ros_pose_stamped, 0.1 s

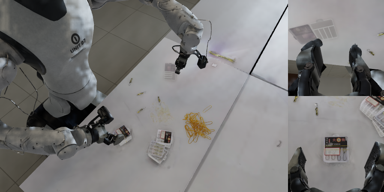R 310 -60 124, 30 81 -50, 94 -34 0, 106. L 357 420 116, -13 -5 -99, 27 -96 1, 43. Camera 650 -337 979, -33 47 -82, 82 57 0
right_pose: {position: {x: 0.3105, y: -0.0595, z: 0.1241}, orientation: {x: -0.709, y: -0.496, z: -0.411, w: 0.287}}
right_gripper: {position: 0.1060}
left_pose: {position: {x: 0.3570, y: 0.4203, z: 0.1164}, orientation: {x: 0.988, y: 0.136, z: -0.067, w: 0.015}}
left_gripper: {position: 0.0429}

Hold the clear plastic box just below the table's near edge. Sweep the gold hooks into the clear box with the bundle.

right_pose: {position: {x: 0.3113, y: -0.0599, z: 0.1241}, orientation: {x: -0.710, y: -0.494, z: -0.412, w: 0.287}}
right_gripper: {position: 0.1059}
left_pose: {position: {x: 0.3310, y: 0.4426, z: 0.1056}, orientation: {x: 0.981, y: 0.179, z: -0.068, w: 0.014}}
left_gripper: {position: 0.0273}
